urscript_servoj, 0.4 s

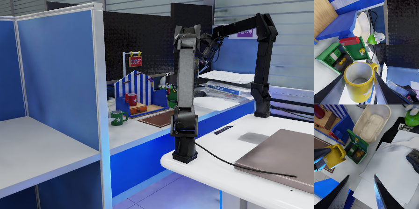R joints -7 85 75 -53 -23 -24, 359 -278 179, 41 32 -85, 41 -90 -14, 43. L joints -58 120 77 19 -21 -87, 364 -153 124, 74 -53 -41, 23 -37 90, 52. Camera -442 910 365, 65 -71 -25, -74 -68 0
servoj([-0.1166, 1.4798, 1.3052, -0.9309, -0.3932, -0.4209]) # right
rq_move(129) # right
servoj([-1.0043, 2.0865, 1.3523, 0.3250, -0.3616, -1.5199]) # left
rq_move(105) # left

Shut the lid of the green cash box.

servoj([-0.0029, 1.5804, 1.4488, -0.9892, -0.2290, -0.1783]) # right
rq_move(128) # right
servoj([-0.9558, 1.9103, 1.1724, 0.2847, -0.3264, -1.3461]) # left
rq_move(142) # left
